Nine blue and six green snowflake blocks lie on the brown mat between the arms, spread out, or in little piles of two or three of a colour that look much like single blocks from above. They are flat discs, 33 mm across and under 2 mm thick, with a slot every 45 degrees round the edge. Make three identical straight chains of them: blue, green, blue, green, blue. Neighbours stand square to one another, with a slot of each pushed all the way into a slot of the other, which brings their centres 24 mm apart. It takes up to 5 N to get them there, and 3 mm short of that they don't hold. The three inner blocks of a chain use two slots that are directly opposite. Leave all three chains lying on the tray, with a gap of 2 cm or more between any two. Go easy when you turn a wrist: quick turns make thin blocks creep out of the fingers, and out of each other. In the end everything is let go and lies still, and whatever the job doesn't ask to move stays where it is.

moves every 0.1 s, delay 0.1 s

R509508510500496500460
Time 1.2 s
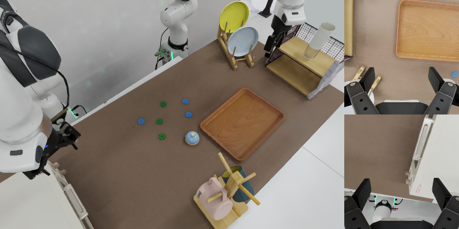C557 R426646308497600503439501421088e359601398 L606665436504600493432497427088e523603530

R517515519500492500460
R519517521500491499460
R520520524500485499473
R518519525500480498489
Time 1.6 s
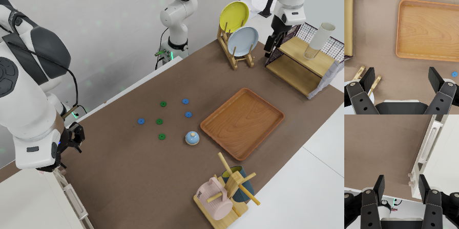C557 R431649312496600504444501417049e359601398 L606665436504600493432497427088e523603530

R516519528500475497500
R515519531500473497500
R513519536500472497500
R511519539500472496500
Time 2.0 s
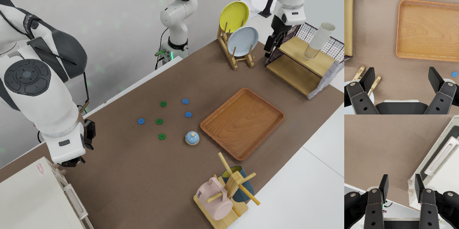C557 R438656318495600504465502406042e359601400 L606665436504600493432497427088e523603530

R508519542500472496500
R506520544500472496500
R504520546501472496500
R503521548501472496500
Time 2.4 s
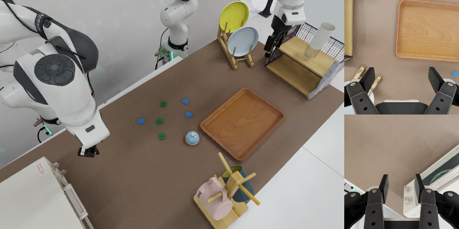C557 R443662327495600503493503400042e357600403 L606665436504600493432497427088e523603530

R503521549501472496500
R503521549501472495500
R504522549501472495500
R504522549501472495500
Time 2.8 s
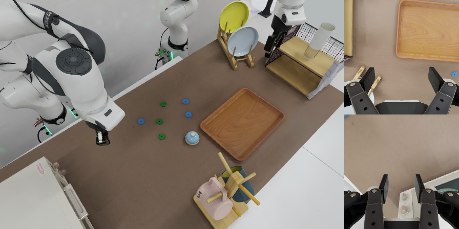C557 R446669339495600503522504403042e353600408 L606665436504600493432497427088e523603530

R506523547500472496500
R508523546500473496500
R512523544501473496500
R515523542501472496500
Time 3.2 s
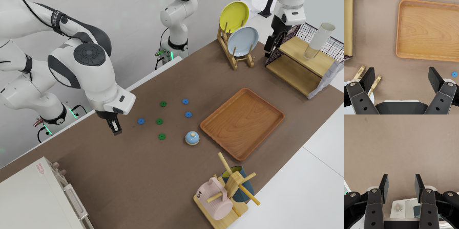C557 R450676352495600502549504413042e350600411 L606665436504600493432497427088e523603530

R510515530501480496500
R514515527501481496500
R519517526501480496500
R517514521501483497500
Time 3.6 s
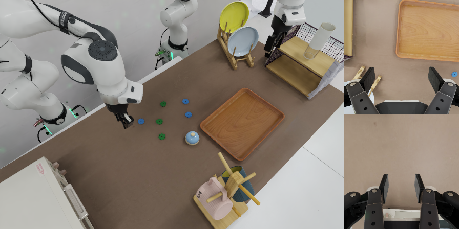C557 R455682361496600501568503427042e350600411 L606665436504600493432497427088e523603530

R523518521502482498500
R529522520502481498500
R528521516502483498500
R533524516502482499500
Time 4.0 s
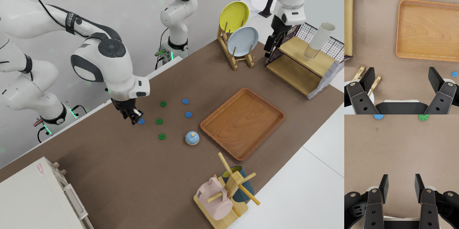C557 R461687366498600500580502441042e352600410 L606665436504600493432497427088e523603530

R536525514502481499500
R535522512502482499500
R538524510502482499500
R540527508501481499500
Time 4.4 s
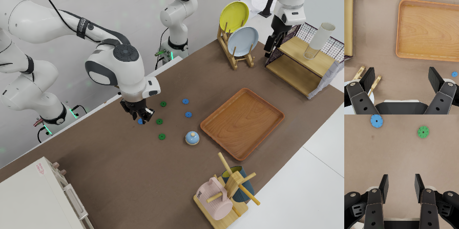C557 R469695371498600501590502456042e359601407 L606665436504600493432497427088e523603530

R539527507501481499500
R537531506500481499500
R535534504499480500500
R532533502499481500500
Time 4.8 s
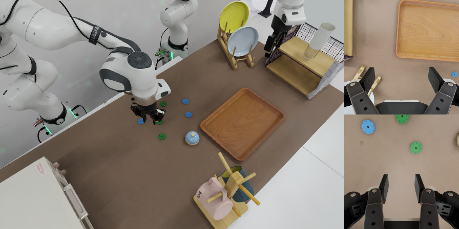C557 R479703374499600503596501473042e368602404 L606665436504600493432497427088e523603530

R528537501498480500500
R524541500498479500500
R520540499498480499500
R515538499499484499500
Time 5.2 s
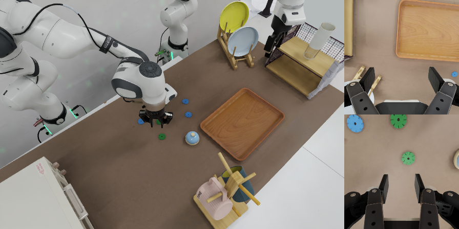C557 R485715376499600502600501492042e377605400 L606665436504600493432497427088e523603530

R511533498499488500500
R506528497498491500500
R504521497498493500500
R504517498498495499500
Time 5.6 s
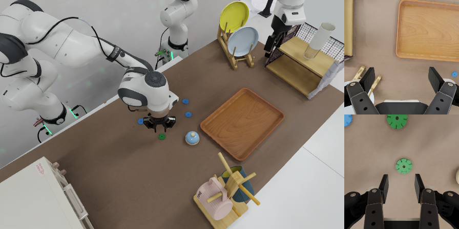C557 R488726376498600503600501503042e383608397 L606665436504600493432497427088e523603530

R502514498498497499500
R501512498498498499500
R500512498
R500511498
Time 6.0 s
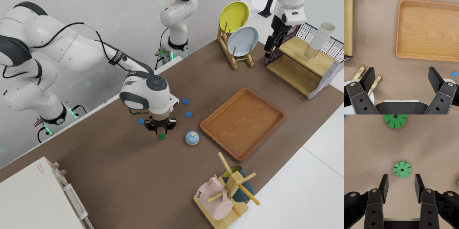C557 R488730376499600503600501505042e385609396 L606665436504600493432497427088e523603530

R500511498
R500511498
R500509498
R500506497
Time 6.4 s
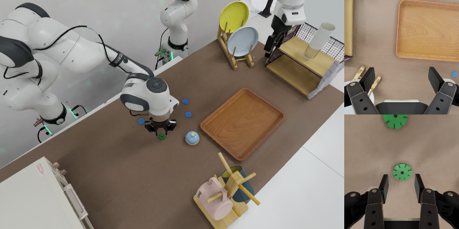C557 R488732376499600503600501506042e386609395 L606665436504600493432497427088e523603530

R500503497
R500502497
R500501497
R500501497
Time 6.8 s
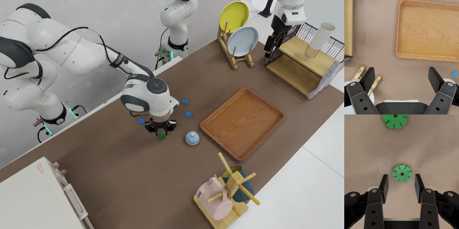C557 R488733376499600502600501506042e387610395 L606665436504600493432497427088e523603530

R500501498
hold
hold
hold
